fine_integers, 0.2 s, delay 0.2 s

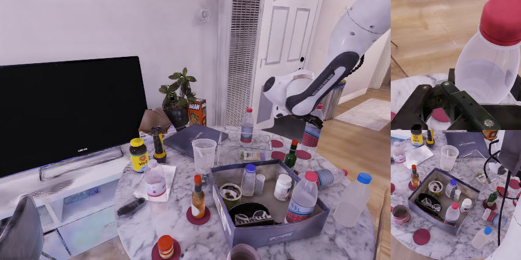R 451 -348 206, -45 -66 -60, -86 51 8, 66. Camera 280 617 600, 63 -63 -46, -71 -70 -2
45087,-34818,20610,11561,-19410,4839,6631

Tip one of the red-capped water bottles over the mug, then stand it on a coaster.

48161,-39136,15173,11186,-19653,6001,2599
